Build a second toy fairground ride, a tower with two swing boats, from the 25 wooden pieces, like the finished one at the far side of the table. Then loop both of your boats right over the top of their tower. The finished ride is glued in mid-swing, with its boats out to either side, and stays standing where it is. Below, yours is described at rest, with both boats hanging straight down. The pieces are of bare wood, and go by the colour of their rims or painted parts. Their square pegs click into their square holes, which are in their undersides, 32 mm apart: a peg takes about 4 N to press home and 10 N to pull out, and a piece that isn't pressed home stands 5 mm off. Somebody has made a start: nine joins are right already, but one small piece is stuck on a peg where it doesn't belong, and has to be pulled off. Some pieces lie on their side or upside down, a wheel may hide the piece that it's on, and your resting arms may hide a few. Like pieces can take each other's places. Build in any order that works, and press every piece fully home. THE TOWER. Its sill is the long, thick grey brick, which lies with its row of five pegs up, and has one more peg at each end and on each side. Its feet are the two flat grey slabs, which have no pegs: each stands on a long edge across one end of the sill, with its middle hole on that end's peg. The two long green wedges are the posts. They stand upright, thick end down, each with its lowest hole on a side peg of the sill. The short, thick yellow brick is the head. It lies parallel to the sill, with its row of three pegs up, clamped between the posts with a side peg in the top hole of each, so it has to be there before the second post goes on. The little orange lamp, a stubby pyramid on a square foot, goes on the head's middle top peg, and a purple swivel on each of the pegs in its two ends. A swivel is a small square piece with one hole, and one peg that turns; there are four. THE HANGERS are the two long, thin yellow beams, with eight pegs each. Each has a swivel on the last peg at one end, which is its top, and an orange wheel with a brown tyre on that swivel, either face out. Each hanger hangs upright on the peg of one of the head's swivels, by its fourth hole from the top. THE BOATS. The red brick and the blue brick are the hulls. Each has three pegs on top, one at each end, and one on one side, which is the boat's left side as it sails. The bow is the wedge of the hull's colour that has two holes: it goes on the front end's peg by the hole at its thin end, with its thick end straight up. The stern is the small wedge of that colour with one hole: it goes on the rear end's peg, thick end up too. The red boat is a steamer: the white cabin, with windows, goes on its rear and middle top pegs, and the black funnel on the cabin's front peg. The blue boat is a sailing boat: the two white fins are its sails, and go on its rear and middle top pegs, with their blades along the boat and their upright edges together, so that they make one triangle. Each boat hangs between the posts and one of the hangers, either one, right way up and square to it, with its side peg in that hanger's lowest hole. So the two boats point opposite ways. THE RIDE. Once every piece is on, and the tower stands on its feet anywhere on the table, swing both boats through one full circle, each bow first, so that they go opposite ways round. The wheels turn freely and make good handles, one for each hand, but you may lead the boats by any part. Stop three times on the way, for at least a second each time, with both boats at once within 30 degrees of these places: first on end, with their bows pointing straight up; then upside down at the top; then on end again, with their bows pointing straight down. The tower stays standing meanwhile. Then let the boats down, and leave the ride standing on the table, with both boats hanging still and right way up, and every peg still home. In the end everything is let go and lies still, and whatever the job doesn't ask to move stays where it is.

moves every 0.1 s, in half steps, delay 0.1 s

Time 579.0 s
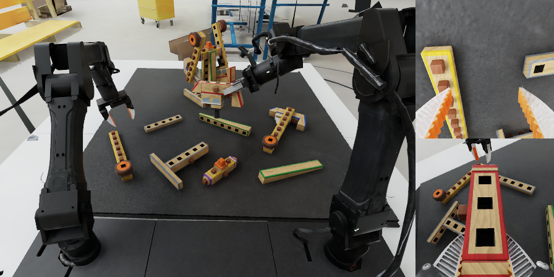C539 R514578404418555515535527590031 L420620422521598494586484549063

R483478450441500514490 L459520435466504510500
R484476447436502512490 L474514445472502506500
R484476440431504512490 L481514450473500503500
R485478439429504511490 L483516450476500501500
R485480439427506511490 L484516451476500501500
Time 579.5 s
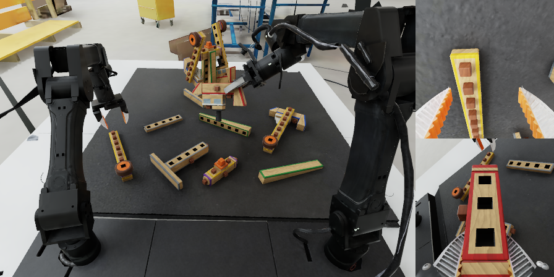C539 R515575399420559504539548578031 L415622420515598489588492547063

R484484440428506509490 L484516451476500501500
R484486442428508509490 L484516451476498501500
R482496446426508508490 L484518451476498501500
R483504449426508508490 L484518451476498501500
R483520455427508506490 L484516451476498501500
